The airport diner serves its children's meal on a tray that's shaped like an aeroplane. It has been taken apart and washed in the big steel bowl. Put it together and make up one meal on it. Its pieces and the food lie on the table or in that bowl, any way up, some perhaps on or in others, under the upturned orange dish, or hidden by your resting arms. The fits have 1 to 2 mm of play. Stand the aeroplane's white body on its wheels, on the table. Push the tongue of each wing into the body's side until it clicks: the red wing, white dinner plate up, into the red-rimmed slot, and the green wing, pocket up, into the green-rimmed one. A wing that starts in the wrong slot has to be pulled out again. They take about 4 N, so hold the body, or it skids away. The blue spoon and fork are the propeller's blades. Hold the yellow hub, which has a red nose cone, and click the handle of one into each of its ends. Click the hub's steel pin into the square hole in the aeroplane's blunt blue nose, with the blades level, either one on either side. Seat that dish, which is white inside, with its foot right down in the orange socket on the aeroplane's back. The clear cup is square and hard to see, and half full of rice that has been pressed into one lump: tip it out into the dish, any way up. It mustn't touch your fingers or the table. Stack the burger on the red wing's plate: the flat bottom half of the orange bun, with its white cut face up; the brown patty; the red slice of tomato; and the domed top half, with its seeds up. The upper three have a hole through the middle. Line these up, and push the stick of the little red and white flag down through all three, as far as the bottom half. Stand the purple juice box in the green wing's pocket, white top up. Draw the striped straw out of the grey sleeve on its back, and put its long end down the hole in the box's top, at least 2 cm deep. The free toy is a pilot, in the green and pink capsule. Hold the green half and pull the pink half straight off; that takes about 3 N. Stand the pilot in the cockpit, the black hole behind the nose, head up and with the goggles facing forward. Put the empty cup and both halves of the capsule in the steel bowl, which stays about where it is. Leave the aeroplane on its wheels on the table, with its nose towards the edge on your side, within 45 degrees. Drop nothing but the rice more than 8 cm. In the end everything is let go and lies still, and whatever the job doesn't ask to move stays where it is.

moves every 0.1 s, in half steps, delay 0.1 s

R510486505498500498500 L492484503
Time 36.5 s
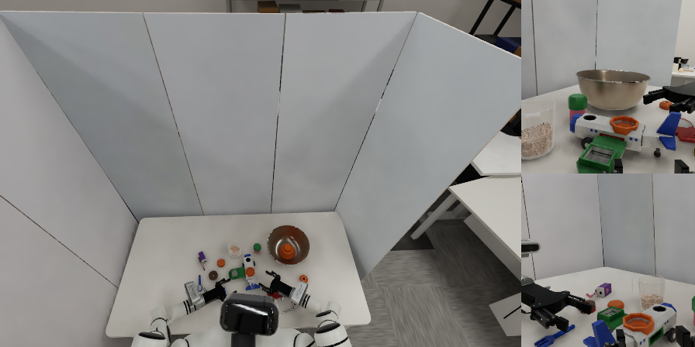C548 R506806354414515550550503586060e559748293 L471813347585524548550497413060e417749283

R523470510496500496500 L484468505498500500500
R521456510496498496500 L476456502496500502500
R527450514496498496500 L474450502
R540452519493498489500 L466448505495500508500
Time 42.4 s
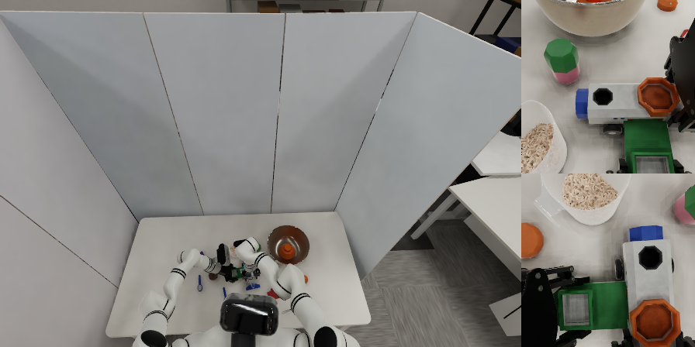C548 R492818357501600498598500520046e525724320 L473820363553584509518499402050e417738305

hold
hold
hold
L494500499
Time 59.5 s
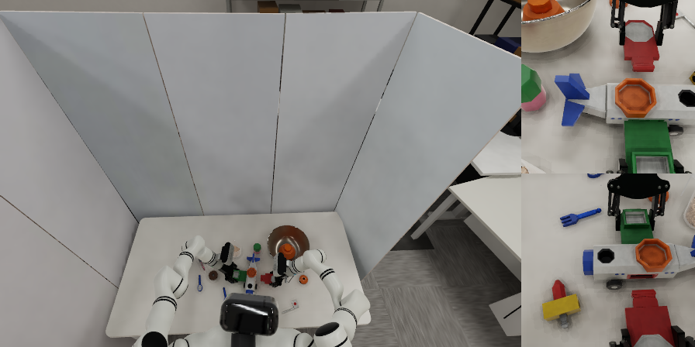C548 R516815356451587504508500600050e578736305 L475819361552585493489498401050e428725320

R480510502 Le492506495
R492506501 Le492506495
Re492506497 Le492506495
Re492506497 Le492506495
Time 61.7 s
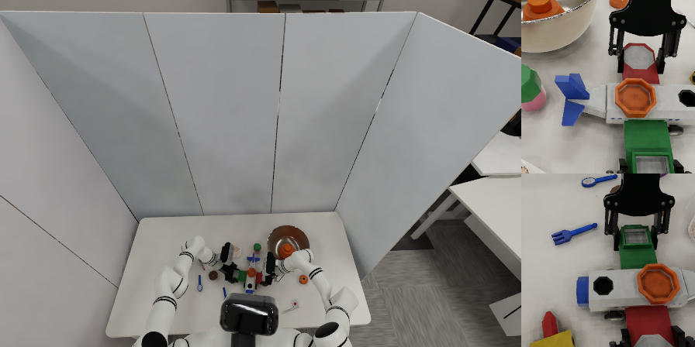C548 R506817357452587505509500600050e570738307 L475819361552585493489498401050e428725320

R496498500 Le492506495
R496498500 Le492506495
R496498500 Le492506495
R496498500 Le492506495
R496498500 Le492508495
Le492508495
Le492508495
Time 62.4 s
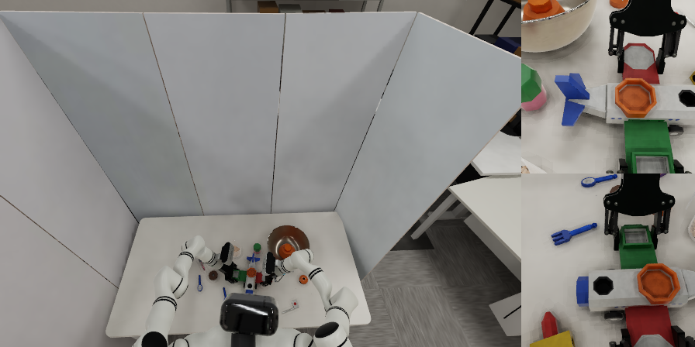C548 R505817358452587505510500600050e570738307 L475819361552585493489498401050e428725320

Le492508495
Le492508495
R498500500500500500514 L502500498500500502514e492508495
R498500500500500500511 L502500498500500502511e491508493
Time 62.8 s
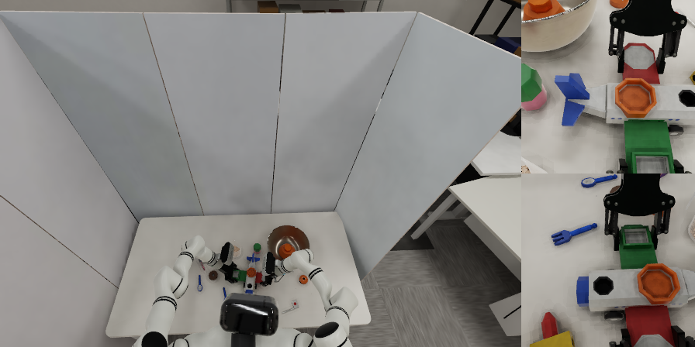C548 R505817358451587505510500600050e570738307 L475819361551585493490498401050e428725320

R500500500500498500509 L498500498500502500508
R506502499 L494502499
R506502499 L502498502
R506502501
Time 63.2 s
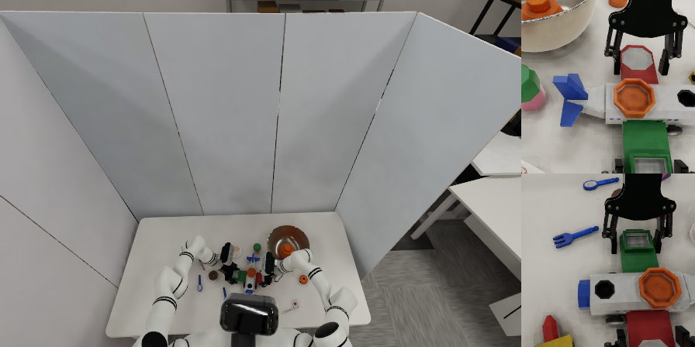C548 R504817357451587505509500600059e570738307 L475819361551585492489498401059e428725320

R504502502
hold
hold
hold
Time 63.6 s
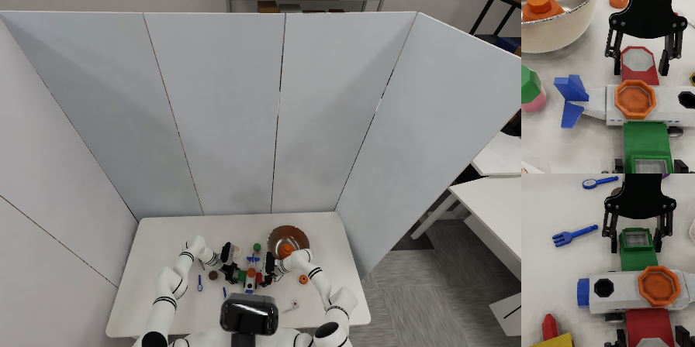C548 R505817358451587505509500600059e570738308 L475819361551585492489498401059e427725320

R508488499 L492488501
R514476499 L484476503
R520464500 L472464506
R524460498 L468458505
R520462496502494500473 L470462501500490502479
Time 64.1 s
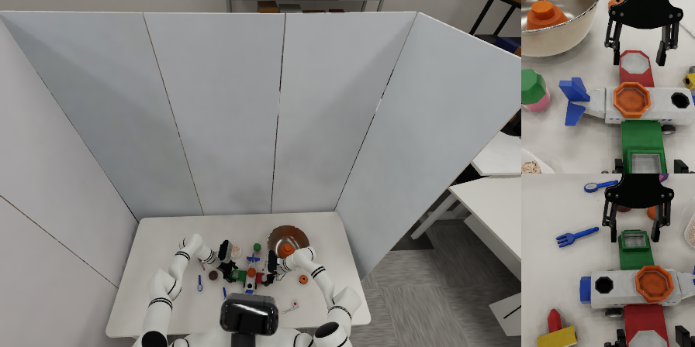C548 R508811357451587505508500600059e573736307 L472814361551585492489497401059e421726318

R515466493504488500473 L471470494496482504479
R503476490508478497482 L477486484493474507486
R493488487512470497500 L484494483491466509500
R480496482516460497500 L490502477491458511500
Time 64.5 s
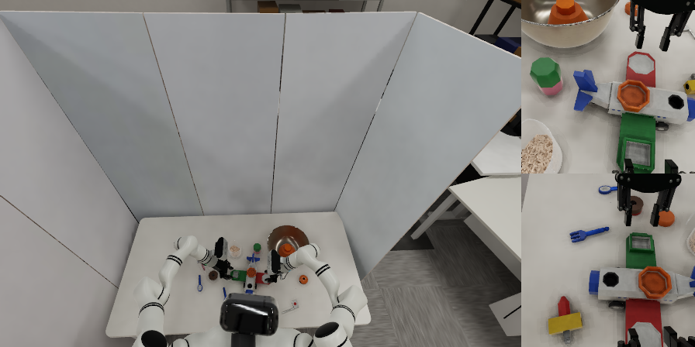C548 R510806356452588503496495600033e576734308 L468808360549587497506493400038e412730312

R476500480518456494500 L490506473489452513500
R474500480518454494500 L492508473489452511500
R474500482518452496500 L494508472489452511500
R474500482516454497500e477504512 L495506470489454511500
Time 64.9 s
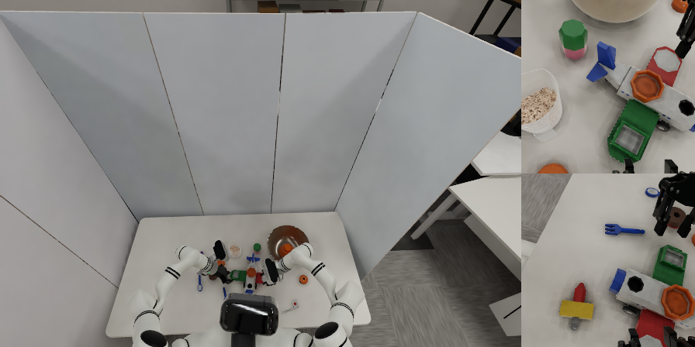C548 R506806352456590499463483591033e575733311 L467809355541591506542487410038e408736304

R474502478516454497500e475504510 L497506470489454511500
R476504476516454495500 L497506470489452511500
R478502478516452495500 L497504470489452511500
R478500482516452497500 L497504470487452511500
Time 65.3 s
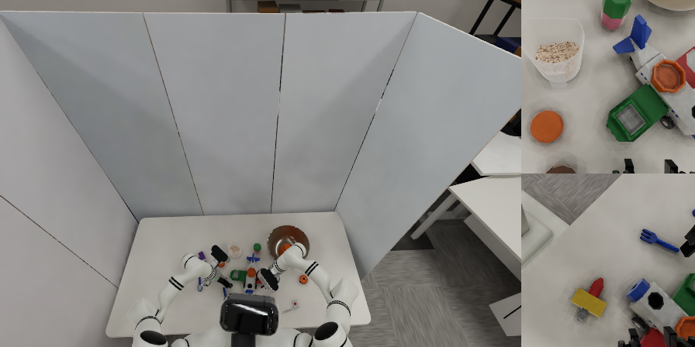C548 R502807348460592495433475570033e571732313 L465810349530595511573484434038e410740298

R480502482516452497500 L500506472487452511500
R482502479516452497500 L502504472489454511500
R482502479514452497500 L501504470489454511500
R484502481514452497500 L499504470487452511500e523502510
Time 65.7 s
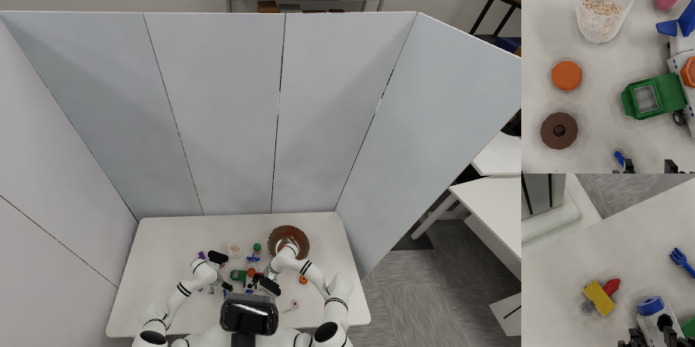C548 R499807344465594493413471539033e568731316 L464811343517598511593487467038e416744297

R484502481514452497500e480502506 L501504470487452511500e520496516
R486502479514452497500e480504504 L498502476489454511500
R486504479514452499500 L498502472487452511500
R490504481512452497500 L502502476489460509500
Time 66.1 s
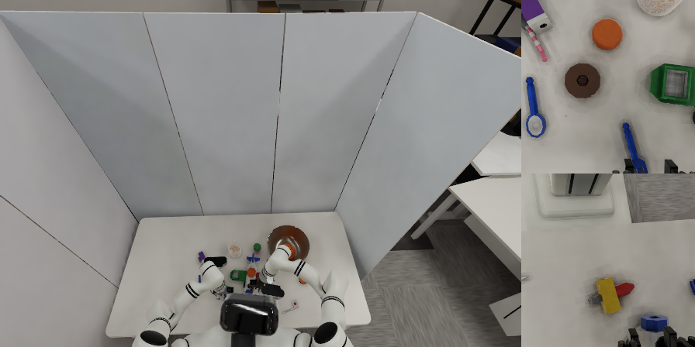C548 R497808340471595491404471502033e565730318 L463812337506600505600494505038e421744298

R490504483512452497500 L504502480493468507500e512490519
R490504483512452497500 L503500486494476505500e496486522
R490502483512452497500 L496498496496486504500
R491502485512452497500 L496500500498492504500
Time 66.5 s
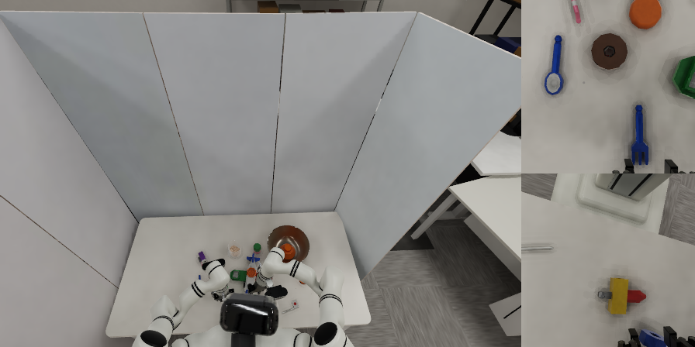C548 R496809337477597491410475465033e562728321 L464813333501600500596499527038e424743300

R495504484512452497500
R497504484510450497500 Le480482522
R495504486510450497500 Le474478526
R495504486510452495500e480500504 L497496506
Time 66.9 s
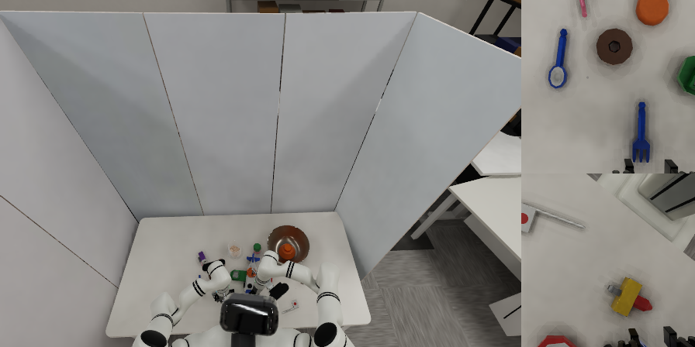C548 R496810335483598492426481436033e559727323 L464813332500600499595500530038e424742302

R497502486510452495500e480502502
R499502484508450495500
R501504488508450495500 Le478480520
R501504490508452495500 Le476478522
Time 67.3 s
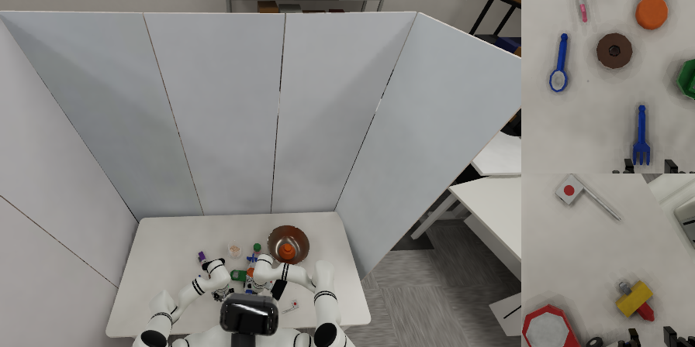C548 R497811332490599494458490410033e555726324 L464812333500600500596500529038e422741304

R501504488508452495500 L494498505
R501502490508450495500
R501502492507450493500
R499502494506458495500
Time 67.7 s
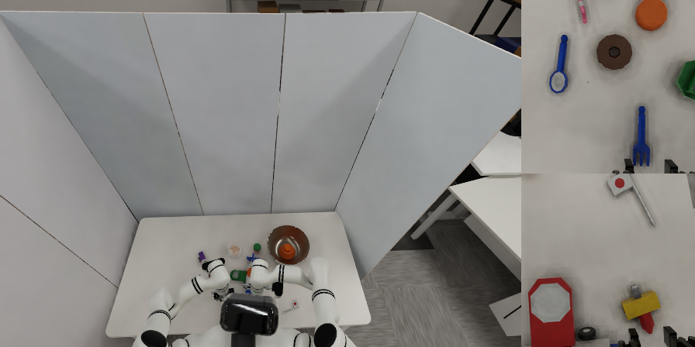C548 R498812330496600497493497400033e553723326 L463812333499600500596501529038e420739306

R499502492504464496500 Le485482515
R499502494504476498500 Le485482517
R497502494502484498500
R500502496500492500500
